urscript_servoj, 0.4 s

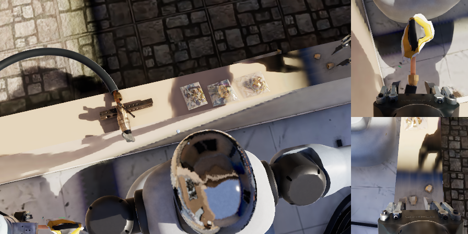R joints -114 2 74 78 20 20 -84, 325 -536 62, -2 36 -93, 100 5 0, 37. L joints 152 -54 -99 -125 23 -28 66, 39 514 10, 0 0 -100, -97 23 0, 51. Camera -1 67 1396, 19 -5 -98, -23 -97 0
servoj([-1.9901, 0.0364, 1.2954, 1.3625, 0.3465, 0.3435, -1.4676]) # right
rq_move(164) # right
servoj([2.6494, -0.9429, -1.7237, -2.1802, 0.4038, -0.4885, 1.1525]) # left
rq_move(128) # left

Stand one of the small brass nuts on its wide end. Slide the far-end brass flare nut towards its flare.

servoj([-2.0281, 0.0186, 1.2502, 1.3451, 0.3517, 0.3745, -1.3899]) # right
servoj([2.6223, -0.9287, -1.6514, -2.1589, 0.4655, -0.4723, 1.1148]) # left
rq_move(131) # left
